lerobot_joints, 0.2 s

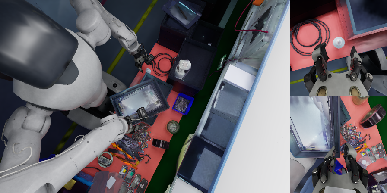R joints 51 -70 -48 -122 41 17 29, 337 -41 238, 19 25 -95, 80 -60 0, 25. L joints 151 -57 -113 -128 57 -10 -22, 204 355 82, 62 -17 -77, -26 -97 1, 71. Camera 417 -51 1098, -11 21 -97, 88 47 0
{"right_j1.pos": 51.1, "right_j2.pos": -70.4, "right_j3.pos": -48.1, "right_j4.pos": -121.7, "right_j5.pos": 40.7, "right_j6.pos": 16.9, "right_j7.pos": 28.8, "right_grip.pos": 21, "left_j1.pos": 151.3, "left_j2.pos": -56.8, "left_j3.pos": -113.1, "left_j4.pos": -128.1, "left_j5.pos": 56.5, "left_j6.pos": -10.4, "left_j7.pos": -22.1, "left_grip.pos": 59}

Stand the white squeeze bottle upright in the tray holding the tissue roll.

{"right_j1.pos": 51.1, "right_j2.pos": -70.4, "right_j3.pos": -48.1, "right_j4.pos": -121.7, "right_j5.pos": 40.7, "right_j6.pos": 16.9, "right_j7.pos": 28.8, "right_grip.pos": 22, "left_j1.pos": 147.9, "left_j2.pos": -56.3, "left_j3.pos": -110.5, "left_j4.pos": -126.3, "left_j5.pos": 57.5, "left_j6.pos": -9.6, "left_j7.pos": -22.9, "left_grip.pos": 60}
